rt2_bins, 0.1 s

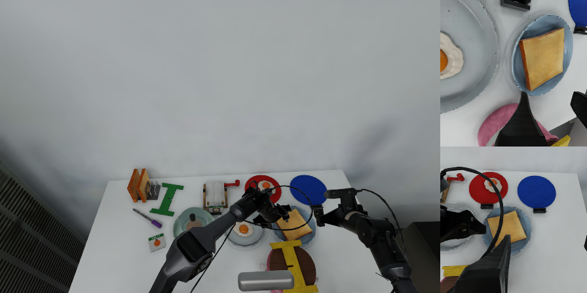R 275 -310 248, 64 -1 -76, 3 -100 4, 94. L 316 -162 118, 6 -46 -88, 9 -88 47, 57. Camera -101 59 959, 70 -2 -71, -5 -100 -2

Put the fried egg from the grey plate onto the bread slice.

0 129 133 125 127 131 130 17 127 132 131 129 126 128 113
